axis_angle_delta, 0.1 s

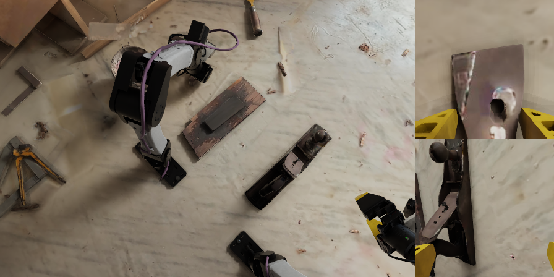R 300 -296 169, 25 50 -83, -5 -85 -53, 94. L 324 374 21, 27 12 -96, 23 -97 -5, 51. Camera 36 35 820, 16 16 -97, 71 -71 0

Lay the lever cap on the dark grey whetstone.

right position: 0.0 0.0 0.0; rotation: -0.84 0.17 -0.52 0.1; gripper: 9.4
left position: -0.4 -1.3 5.1; rotation: 0.24 -0.37 -0.90 1.6; gripper: 3.0
